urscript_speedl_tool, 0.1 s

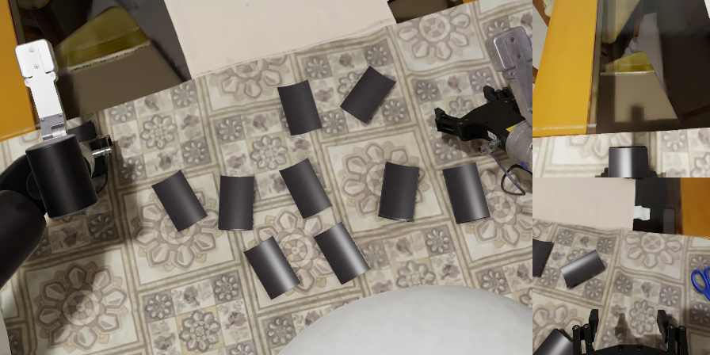R 277 981 417, -30 70 64, 90 0 43, 69. L -268 1045 377, -16 87 46, 95 0 32, 51. Camera 1080, 0 95 30, 100 0 0

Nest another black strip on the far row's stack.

speedl(in_tool([0.000, 0.000, 0.000, 0.00, 0.00, 0.00]), a=5) # right
rq_move(0) # right
speedl(in_tool([0.005, 0.003, -0.004, 0.00, 0.00, 0.00]), a=5) # left
rq_move(36) # left
